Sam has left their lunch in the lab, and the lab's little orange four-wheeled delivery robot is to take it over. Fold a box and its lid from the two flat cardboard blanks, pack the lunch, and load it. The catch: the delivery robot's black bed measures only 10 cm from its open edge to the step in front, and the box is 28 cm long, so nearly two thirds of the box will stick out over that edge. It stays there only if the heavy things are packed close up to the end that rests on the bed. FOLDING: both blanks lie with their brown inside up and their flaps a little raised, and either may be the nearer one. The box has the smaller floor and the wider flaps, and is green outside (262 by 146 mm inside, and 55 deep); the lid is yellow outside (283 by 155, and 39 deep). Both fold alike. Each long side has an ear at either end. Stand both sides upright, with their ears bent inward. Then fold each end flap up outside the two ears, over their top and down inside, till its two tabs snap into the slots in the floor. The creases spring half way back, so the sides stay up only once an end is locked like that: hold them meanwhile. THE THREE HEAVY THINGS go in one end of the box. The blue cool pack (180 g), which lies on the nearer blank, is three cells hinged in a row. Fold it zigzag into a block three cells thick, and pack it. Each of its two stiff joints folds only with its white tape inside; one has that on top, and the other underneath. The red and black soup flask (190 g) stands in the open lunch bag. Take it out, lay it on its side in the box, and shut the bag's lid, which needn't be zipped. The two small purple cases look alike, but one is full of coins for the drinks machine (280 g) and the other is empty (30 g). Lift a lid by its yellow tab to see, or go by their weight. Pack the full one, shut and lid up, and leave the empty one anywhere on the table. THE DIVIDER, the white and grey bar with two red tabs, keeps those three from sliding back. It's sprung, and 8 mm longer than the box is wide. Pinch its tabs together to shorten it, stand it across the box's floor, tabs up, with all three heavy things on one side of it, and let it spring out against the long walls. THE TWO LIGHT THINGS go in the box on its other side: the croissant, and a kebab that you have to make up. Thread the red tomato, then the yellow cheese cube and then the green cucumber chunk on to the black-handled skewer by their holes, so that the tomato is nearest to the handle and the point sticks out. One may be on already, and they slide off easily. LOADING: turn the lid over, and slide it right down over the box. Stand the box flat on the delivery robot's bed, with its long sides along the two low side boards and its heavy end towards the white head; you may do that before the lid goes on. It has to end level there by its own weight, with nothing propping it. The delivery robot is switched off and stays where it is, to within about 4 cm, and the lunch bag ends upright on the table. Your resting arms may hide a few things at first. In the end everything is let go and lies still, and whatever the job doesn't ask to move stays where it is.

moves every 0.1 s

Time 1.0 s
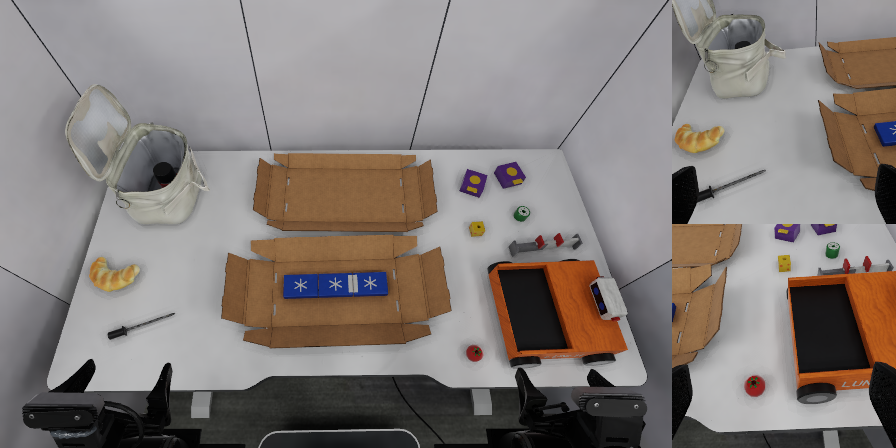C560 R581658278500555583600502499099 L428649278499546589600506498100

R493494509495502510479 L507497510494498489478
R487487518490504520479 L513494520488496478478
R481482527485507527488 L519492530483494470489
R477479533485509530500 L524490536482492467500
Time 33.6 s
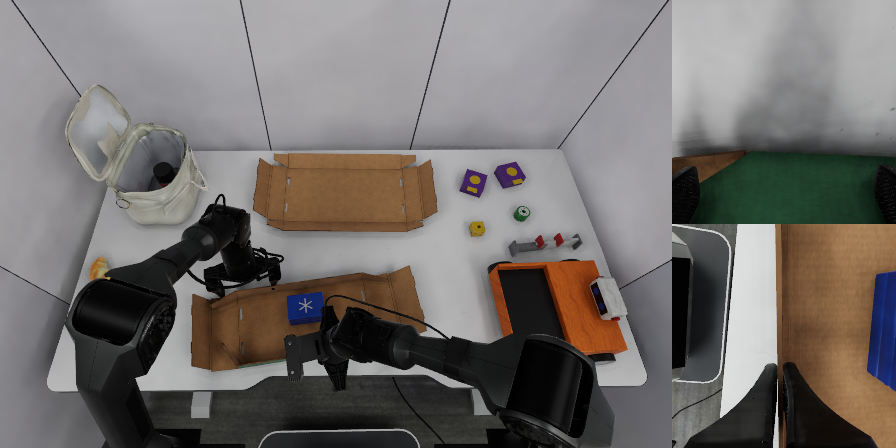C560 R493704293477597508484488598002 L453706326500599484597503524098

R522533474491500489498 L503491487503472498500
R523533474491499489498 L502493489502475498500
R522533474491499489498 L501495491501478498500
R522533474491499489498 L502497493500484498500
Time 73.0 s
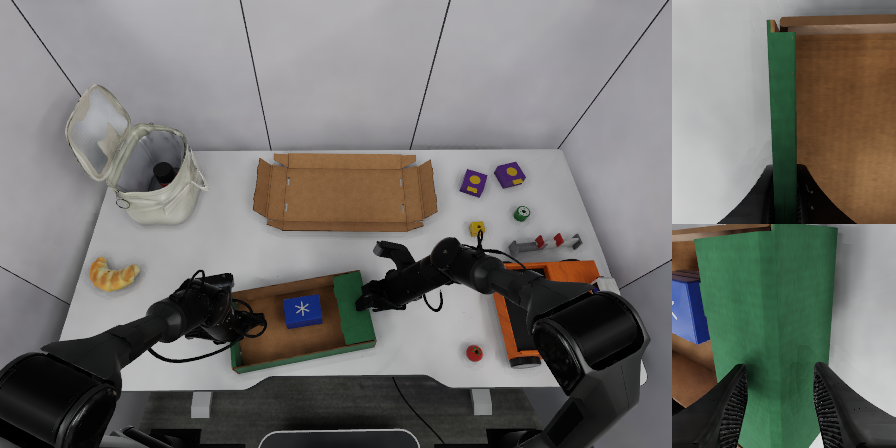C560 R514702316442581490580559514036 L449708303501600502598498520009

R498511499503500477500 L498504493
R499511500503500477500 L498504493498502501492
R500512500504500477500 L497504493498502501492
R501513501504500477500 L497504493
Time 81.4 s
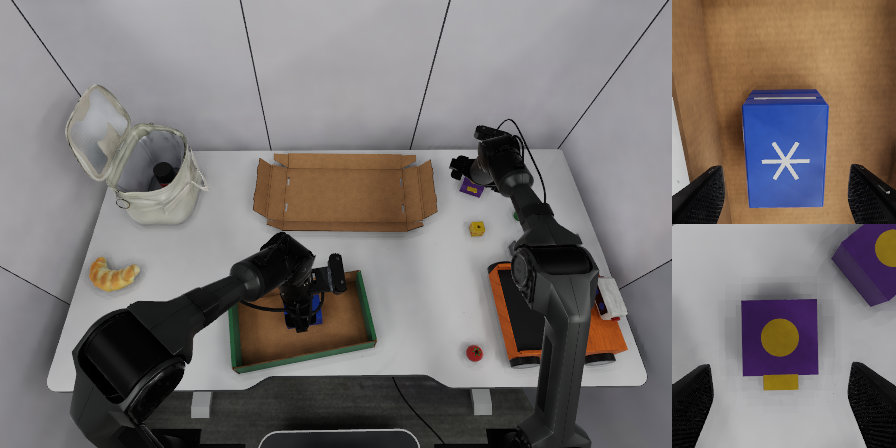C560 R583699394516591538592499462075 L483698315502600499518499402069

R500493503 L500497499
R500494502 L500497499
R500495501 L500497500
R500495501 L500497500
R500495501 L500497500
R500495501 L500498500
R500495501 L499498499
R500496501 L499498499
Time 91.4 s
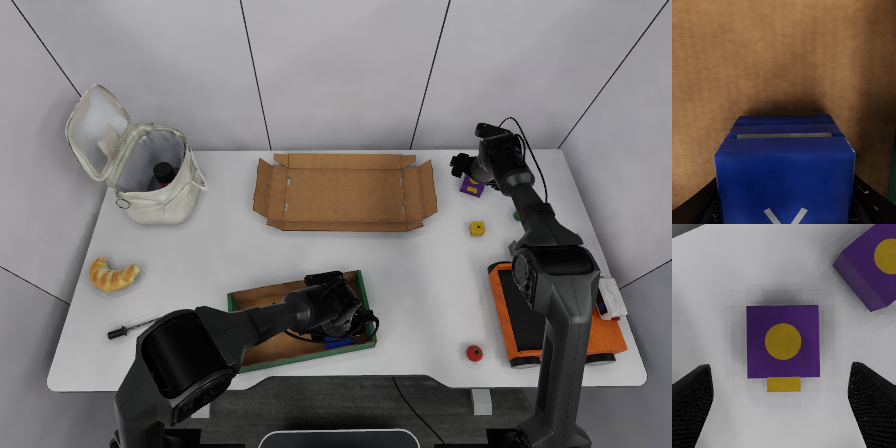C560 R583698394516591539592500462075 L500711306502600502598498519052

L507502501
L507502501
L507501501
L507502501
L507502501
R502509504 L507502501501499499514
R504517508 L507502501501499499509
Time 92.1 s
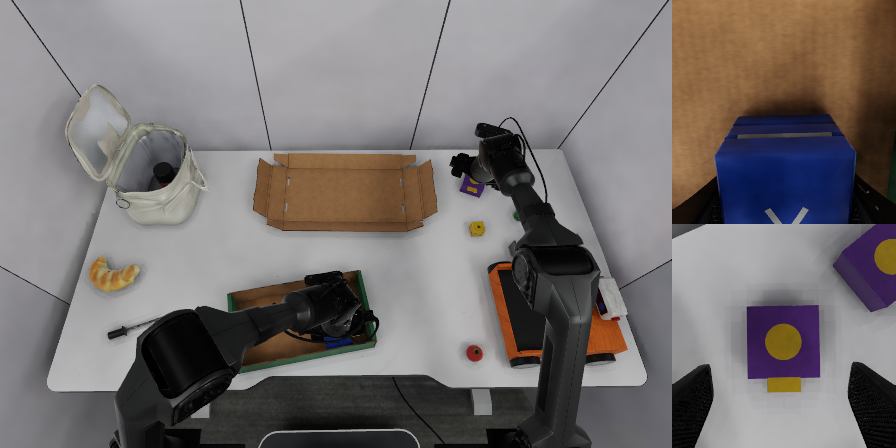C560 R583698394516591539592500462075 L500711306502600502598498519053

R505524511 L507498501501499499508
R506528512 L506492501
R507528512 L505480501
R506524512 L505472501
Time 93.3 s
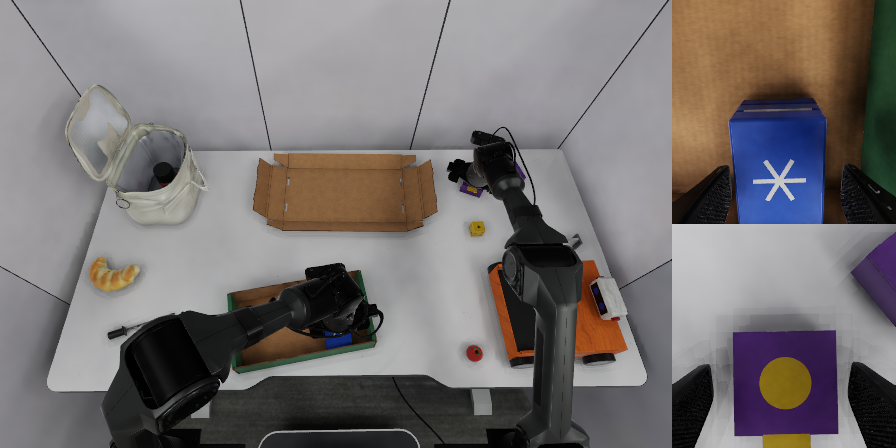C560 R585709399516591539592500462075 L501702306501600503598498519061

R502503502 L504481500
R501503502 L504483500
R501502501 L504486501
R501502501 L504488501
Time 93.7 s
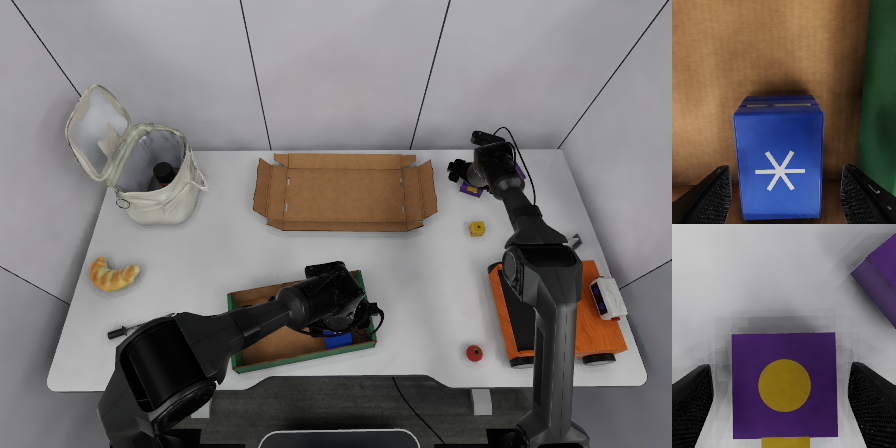C560 R585709399516591539592500462075 L501699306501600503598498519061

R501502501 L504489501
R501502501 L504489501
R501502501 L504489501
R501502501 L504491501
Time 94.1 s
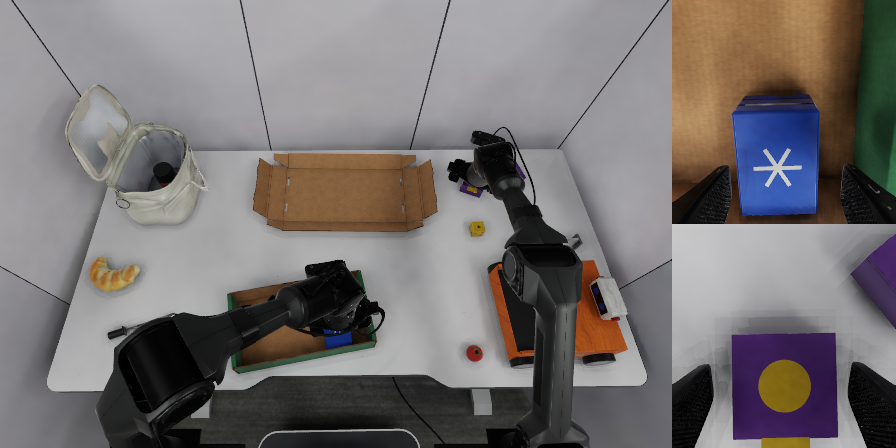C560 R585710399516591539592500462075 L502698306502600503598498519061

R501502501 L503493500
L503494500
L502494500
L502494501
L502494501
L502494501
L502494501
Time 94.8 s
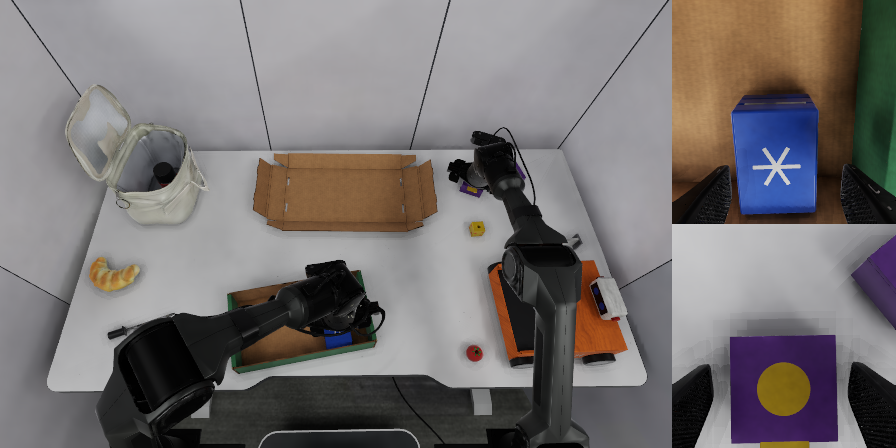C560 R586710400516591539592500462075 L502698306502600503598497519061

L502494501
L502495500
L502497500
hold
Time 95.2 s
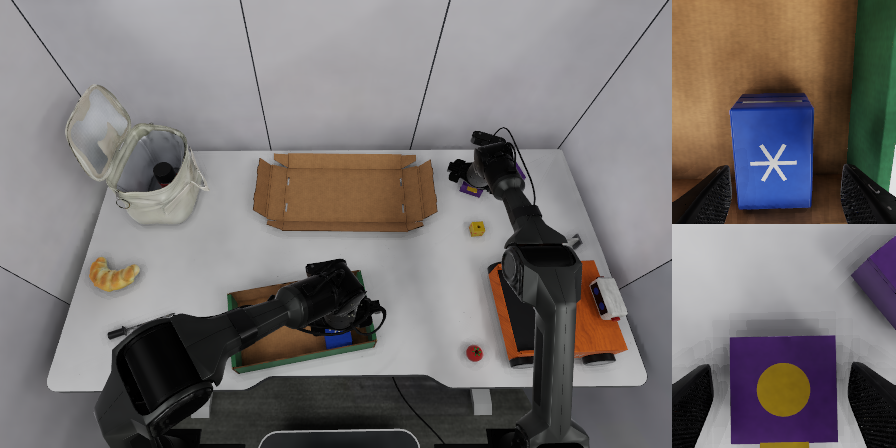C560 R586710400516591539592500462075 L502697306503600503598497519061

hold
hold
R500500500500499500460
R500500500500499500460
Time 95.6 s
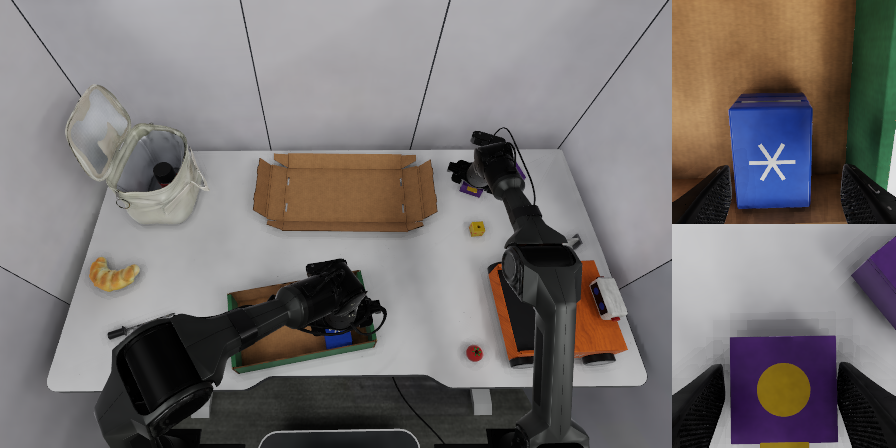C560 R586710400516591539593500462057 L502697306503600503598497520061

R500500500500500500460
R499500499500500500460
R499500499500500500460
R499500499500500500460
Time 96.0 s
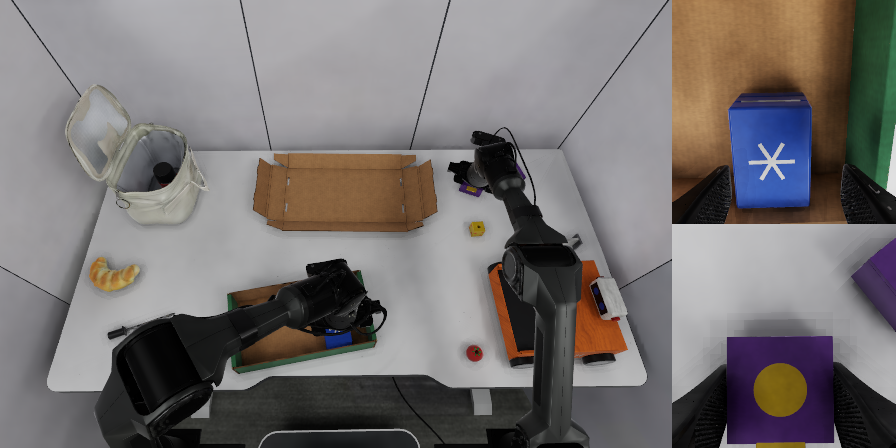C560 R586710400516591539593500463052 L503697306503600503598497520061

hold
hold
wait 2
R500491499
R500482499
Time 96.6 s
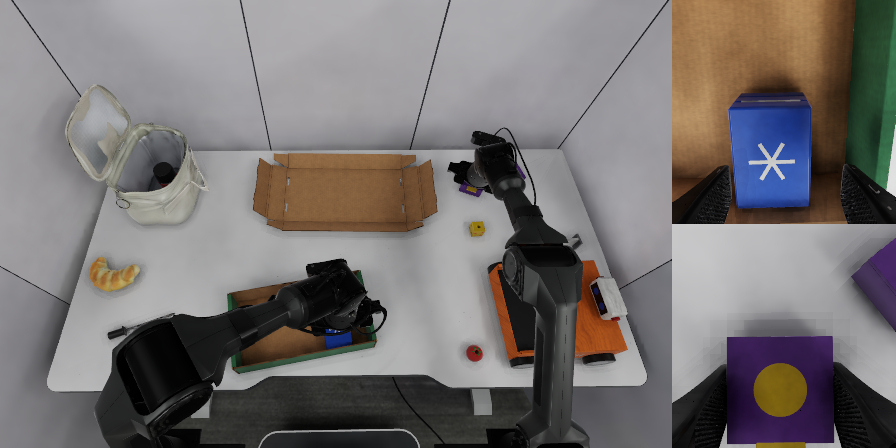C560 R586710400516591539593500463052 L503697306503600503598497520061

R500478499
R500473499
R500472502
R500473504
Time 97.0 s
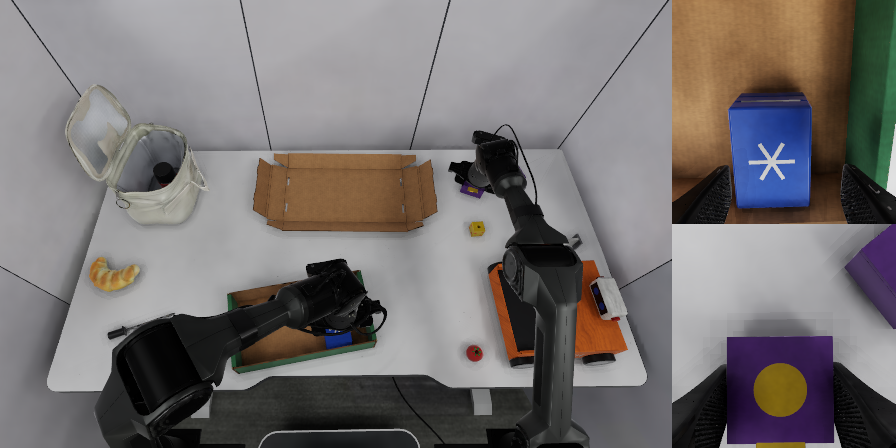C560 R586708398516592536593499462052 L503697306503600503598497520061

R500476505503500499490
R500478505504500499490
R501479505504500500490
R501481504503500500490
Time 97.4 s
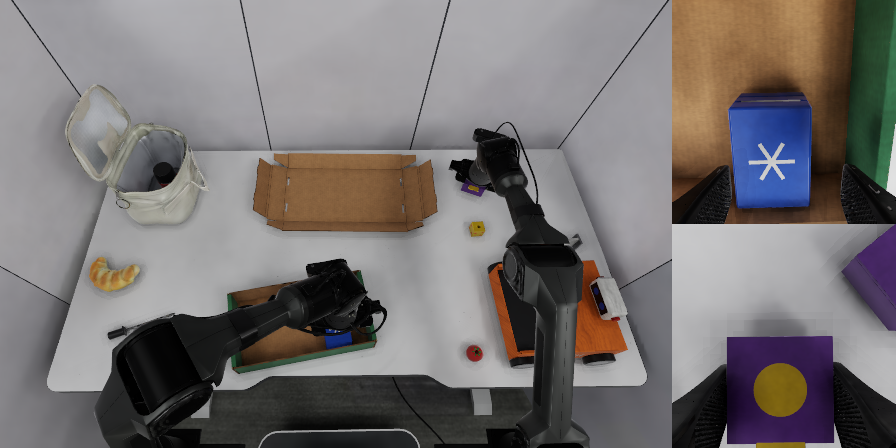C560 R586707398516592536592499462052 L503697306503600503598497520061

R501482504503500499490
R500482504503500499490
R500482504503500500490
R501482504503500500490
R501482504503500499490
R501482504503500499490
R501482504503500499490
R501482504503500499490
R501482504503500500490
R501482504503500500490
R501482504503500499490
R500482504503500499490
R501482504503500499490
R501482504503500499490
R501482504503500499490
R501482504503500499490
R501482504503500499490
R501483504503500500490
R501487503
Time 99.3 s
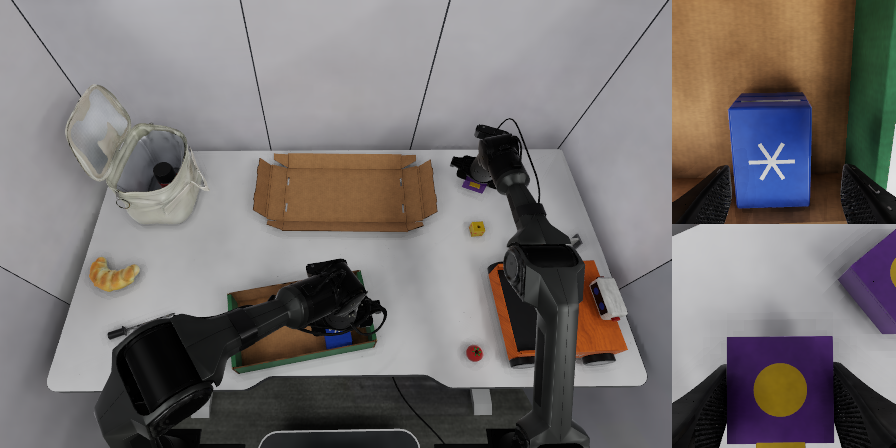C560 R586705399516591537592500462052 L503697306503600503598497520061

R500493502
R501498501
hold
hold
R497485497 L495478504502500498500
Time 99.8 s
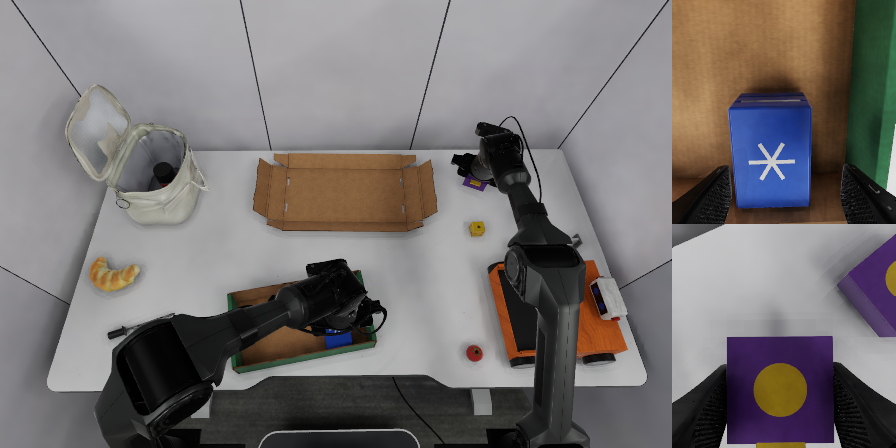C560 R586703399516591538592500462052 L502696306503600504598497520061

R494470494 L490457508504500497500
R482458485 L478443518509500493500
R471451478 L468441527513500489500
R460459470500497500490 L459450534515500490500
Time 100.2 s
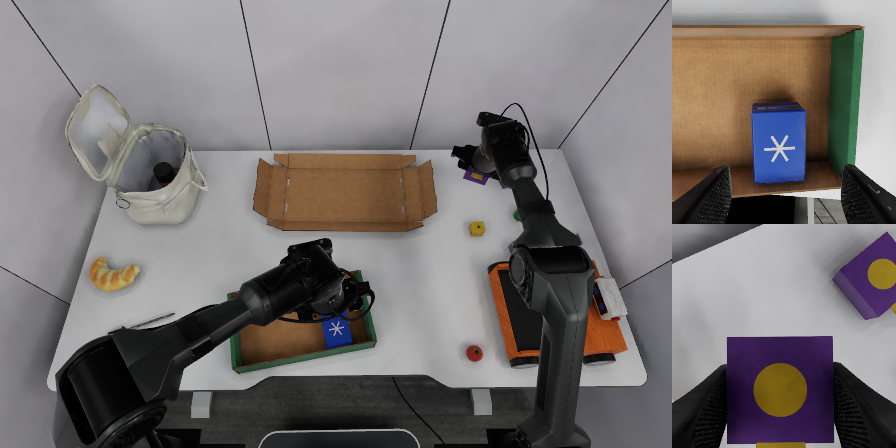C560 R583691396516591539592500462052 L498681310511599511597487520061

R455472464498496499490 L454460536514500492500
R453488460495494499490 L452473540512499495500
R453497458494493499490 L449480543511499497500
R452502457495492498490 L447490544509498500500
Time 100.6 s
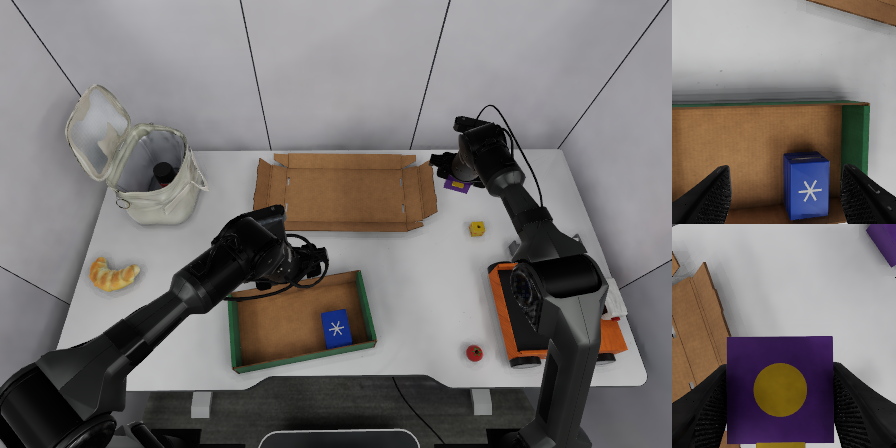C560 R567682384513592537595499468052 L482669322516596524596479520061

R451503456496491498490 L446496545507497502500
R449503458499490499490 L445499546506496503500
R449503459500489499490 L444500547506496504500
R449503460501488500490 L445500549506497504500
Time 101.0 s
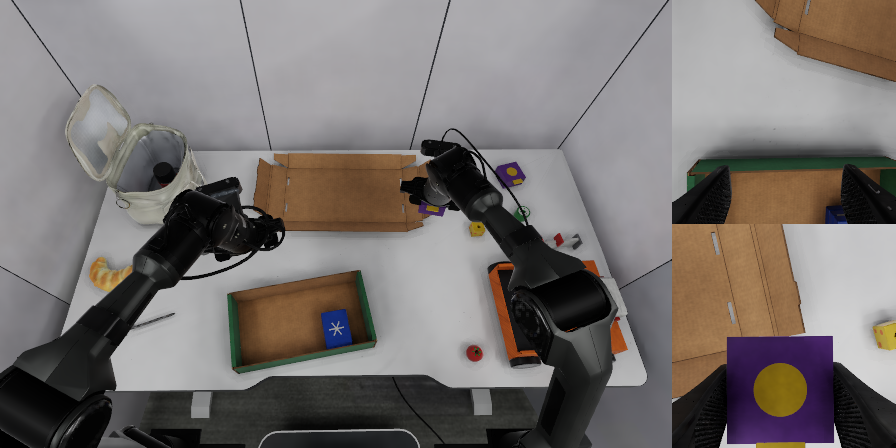C560 R551682368511593535598496479052 L463667335511594531595481524061

R449504460501487500490 L446501550506498505500
R449504460502487500490 L445501550506499505500
R448504459502486501490 L445501550506500505500
R448504459503486501490 L444501550506501505500
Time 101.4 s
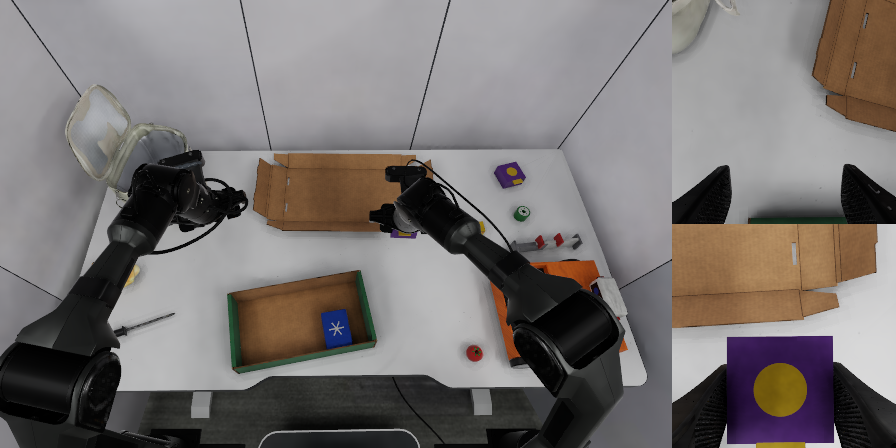C560 R534682354505593537600497494052 L444667350504593536595486526061

R449504459503486502490 L444501551507501506500
R449506459503486502490 L443501551507502506500
R449507459503486502490 L443501551508503507500
R451513460503488502490 L442501550508504508500
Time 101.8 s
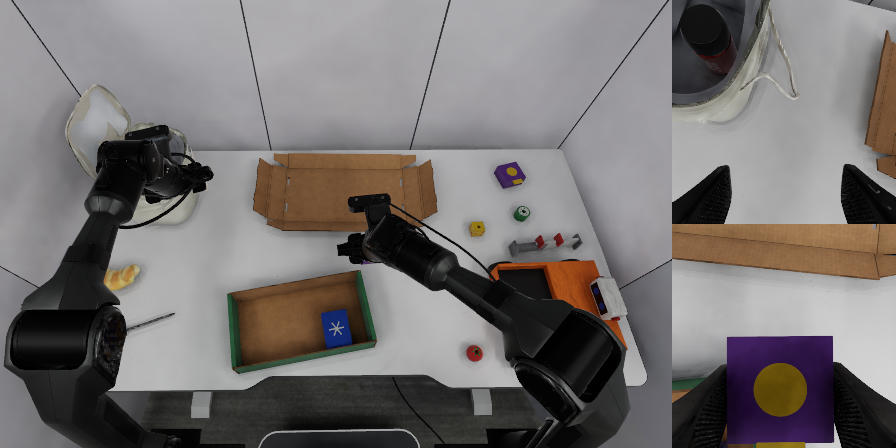C560 R516682339496591540599499512052 L423667367498591542597492524061

R452518461502490502490 L442501550508504508500
R455528464501494502490 L444507548504504507500
R457537466500497501490 L445514546499504505500
R473533477 L464514529497503503500
